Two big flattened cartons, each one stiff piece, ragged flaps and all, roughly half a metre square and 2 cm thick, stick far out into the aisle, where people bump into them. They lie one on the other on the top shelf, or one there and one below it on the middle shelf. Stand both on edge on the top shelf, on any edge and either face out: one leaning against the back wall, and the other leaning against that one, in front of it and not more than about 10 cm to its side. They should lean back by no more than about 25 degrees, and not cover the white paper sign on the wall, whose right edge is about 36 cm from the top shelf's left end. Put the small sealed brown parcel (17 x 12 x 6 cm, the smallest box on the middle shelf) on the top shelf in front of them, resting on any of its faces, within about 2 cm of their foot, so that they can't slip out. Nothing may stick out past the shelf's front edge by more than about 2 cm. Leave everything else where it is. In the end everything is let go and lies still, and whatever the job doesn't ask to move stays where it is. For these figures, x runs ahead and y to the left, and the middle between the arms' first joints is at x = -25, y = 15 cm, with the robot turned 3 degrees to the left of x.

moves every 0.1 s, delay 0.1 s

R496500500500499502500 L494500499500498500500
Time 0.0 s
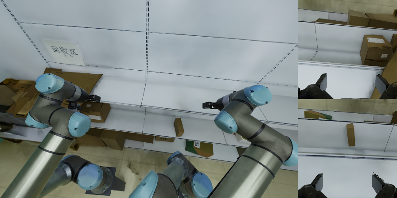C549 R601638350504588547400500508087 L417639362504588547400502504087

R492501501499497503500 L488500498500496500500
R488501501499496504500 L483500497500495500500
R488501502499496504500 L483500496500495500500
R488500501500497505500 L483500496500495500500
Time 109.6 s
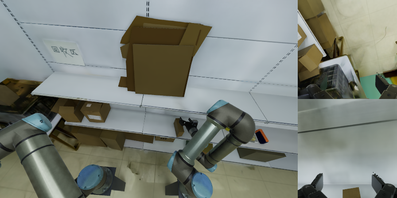C549 R593731389489540591598519504087 L336639299459588523454502411087

R501513499491500497500
R500516498490500496500
R500516499490500496500
R500510499494500497500
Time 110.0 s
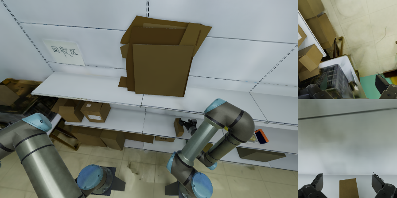C549 R593737389491551586599516501087 L336639299459588523454502411087

R501509498493499498500
R500511495492499497500
R500514493489499496500
R500514493490500496500
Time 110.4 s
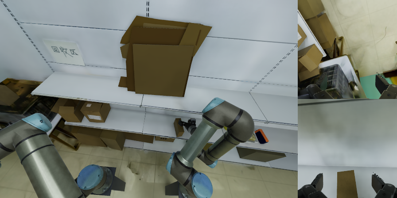C549 R594741387492560580599513501087 L336639299459588523454502411087

R500512492490499497500
R500512491490499497500
R500511490490498496500
R500512490489499496500
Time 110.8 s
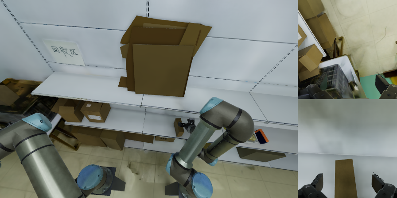C549 R594747384493570571600509500087 L336639299459588523454502411087

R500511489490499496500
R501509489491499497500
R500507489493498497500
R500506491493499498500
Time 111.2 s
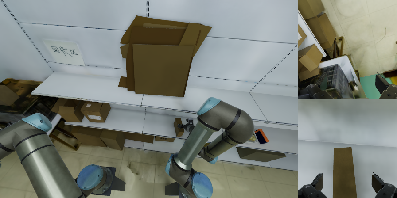C549 R594751380495579561600506500087 L336639299459588523454502411087

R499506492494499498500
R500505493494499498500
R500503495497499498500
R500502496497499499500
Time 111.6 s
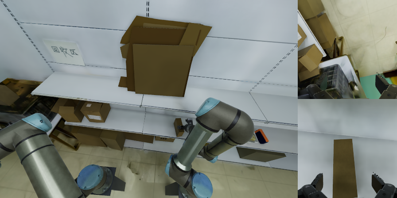C549 R594753377496584555600504501087 L336639299459588523454502411087

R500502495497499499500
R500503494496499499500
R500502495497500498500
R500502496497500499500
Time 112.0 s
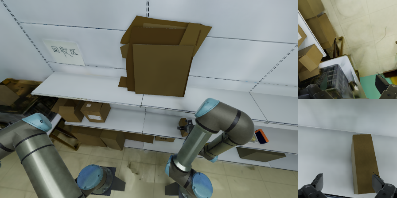C549 R594755375497586551600503502087 L336639299459588523454502411087

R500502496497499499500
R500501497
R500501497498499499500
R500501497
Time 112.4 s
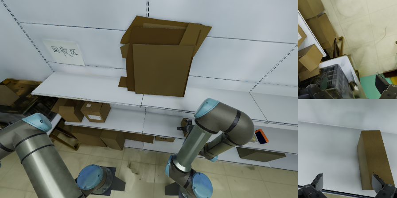C549 R593756374497588548600502503087 L336639299459588523454502411087

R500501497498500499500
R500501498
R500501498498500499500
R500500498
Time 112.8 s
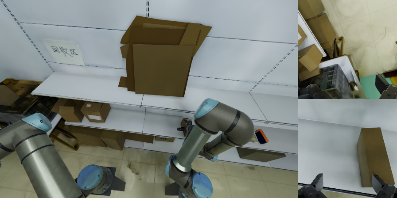C549 R593756372497589546600502503087 L336639299459588523454502411087

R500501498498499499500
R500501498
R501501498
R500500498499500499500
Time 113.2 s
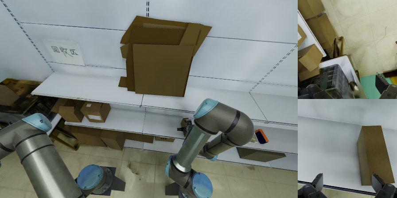C549 R593757372498590544600501503087 L336639299459588523454502411087

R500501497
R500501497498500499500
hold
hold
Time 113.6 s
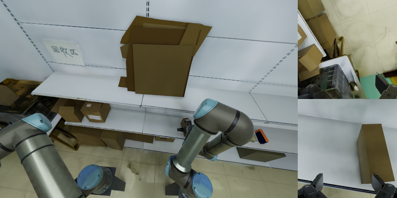C549 R593757371498590543600500503087 L336639299459588523454502411087

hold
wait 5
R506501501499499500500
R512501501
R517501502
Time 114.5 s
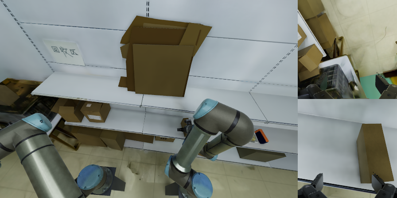C549 R595757371498591542600500504087 L336639299459588523454502411087

R516501501
R516501502500499500500
R516501501
R517502501
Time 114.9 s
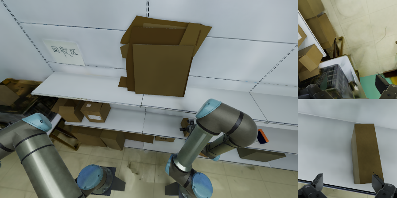C549 R600757371498591542600500505087 L336639299459588523454502411087

R515502501
R514505503500499501500
R512508504
R512511505
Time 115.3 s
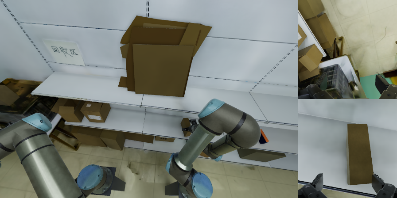C549 R606758372498591542600500506087 L336639299459588523454502411087

R512511504
R512511505500499500500
R512511504
R510510504
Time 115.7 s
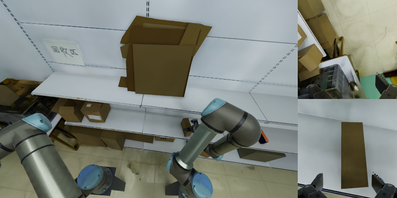C549 R610762374497591542600500507087 L336639299459588523454502411087

R505510504
R501511504
R499512504
R499511503
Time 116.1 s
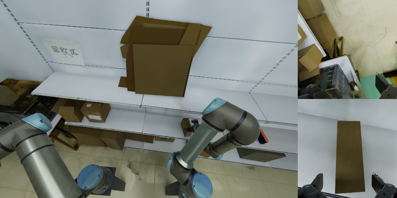C549 R612765376497591542600500507087 L336639299459588523454502411087

R499509504
R499509503
R499509503
R499508502
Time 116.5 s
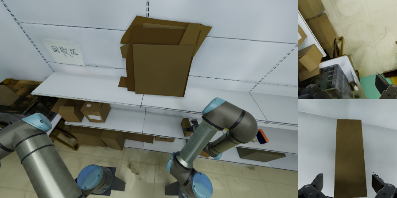C549 R612768377497591542600500507087 L336639299459588523454502411087

R499507502
R499506501
R499506501
R499505501
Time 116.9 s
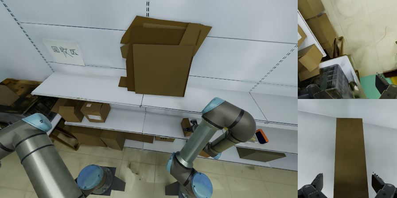C549 R612770378497591542600500507087 L336639299459588523454502411087

R500505501
R499505501
R499505500
R499505500
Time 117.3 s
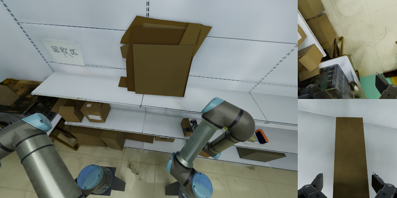C549 R612771379497591542600500507087 L336639299459588523454502411087

R500504500
R500504501
R499504501
R499504500
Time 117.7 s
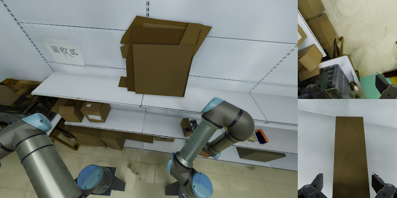C549 R612772379497591542600500507087 L336639299459588523454502411087

R499504500
R499504500
R500504501
R499504500
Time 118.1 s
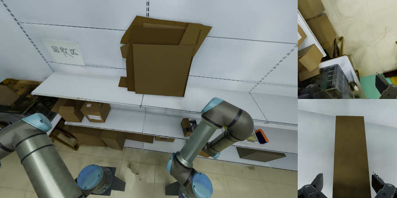C549 R612773379497591542600500507087 L336639299459588523454502411087

R500504500
R499503499500500500460
R499502499500500500460
R499502499500500500460
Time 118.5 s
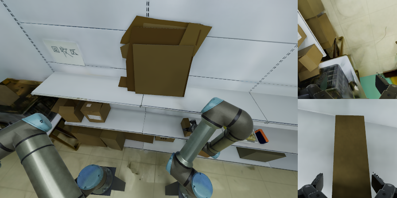C549 R612774380497590543600500507078 L336639299459588523454502411087

R499502499499500501460
R499502499499500501460
R498502499499500501460
R499501498500500500460
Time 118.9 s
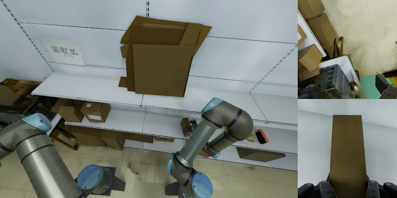C549 R612774380497591542600500507051 L336639299459588523454502411087

R499501498500500501460
hold
hold
hold
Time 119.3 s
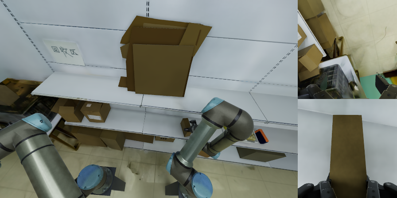C549 R612774379496591542600500507051 L336639299459588523454502411087

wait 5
R499494498500499500490
R497489495
R497486493499498500490
R497486492
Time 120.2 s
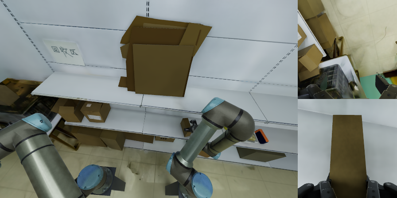C549 R611772378496591542600501508051 L336639299459588523454502411087

R497486492499497500490
R496486492
R497486493499497500490
R497487493
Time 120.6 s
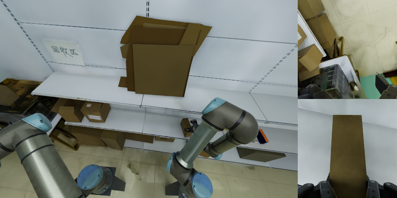C549 R610767375495591541599501511051 L336639299459588523454502411087

R496488492499497500490
R494489491499496500490
R493489490499494500490
R492489490499494500490
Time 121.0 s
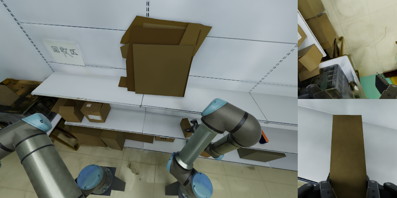C549 R609763373493592540599501514051 L336639299459588523454502411087

R492489490499494500490
R492489490499495500490
R493489490499495500490
R493490491499495501490
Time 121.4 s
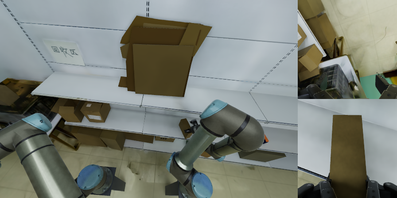C549 R605758369490592538597501522051 L336639299459588523454502411087

R493490491499494500490
R492490491499494500490
R492490490499494500490
R492490490498494500490
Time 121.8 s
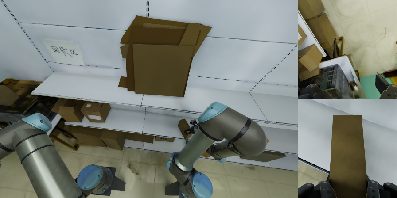C549 R602754365487593536596502529051 L336639299459588523454502411087

R492490490498494500490
R491490490499494500490
R491490490499494501490
R493493493499495501490
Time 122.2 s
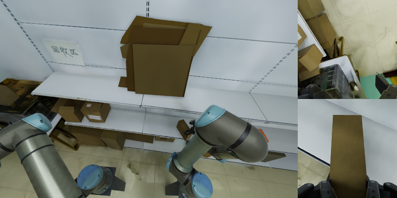C549 R599751362484593533593503536051 L336639299459588523454502411087

R494493493499495500490
R493492493500495500490
R491490490500494500490
R491490490499494500490
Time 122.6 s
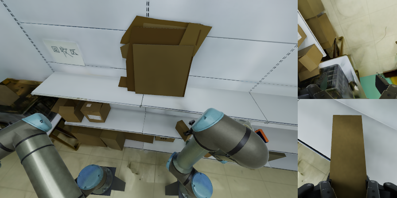C549 R597748359482593531591504541051 L336639299459588523454502411087

R492490490499494500490
R492490490499494500490
R491490490499494500490
R493492493499495500490
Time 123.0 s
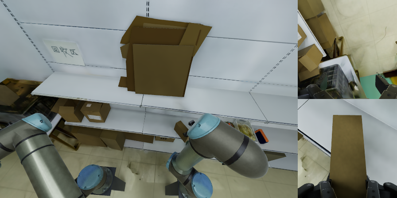C549 R593744355479594528587505549051 L336639299459588523454502411087

R493492493500495499490
R493491493500495500490
R491489491500495500490
R491489491500495500490
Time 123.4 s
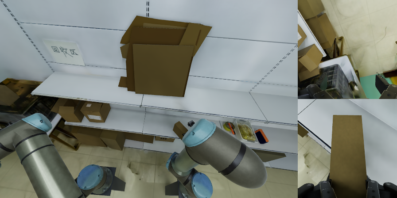C549 R591741353477594527584505554051 L336639299459588523454502411087

R491489492500494499490
R491490491500494499490
R491490491500494500490
R492490492500495500490
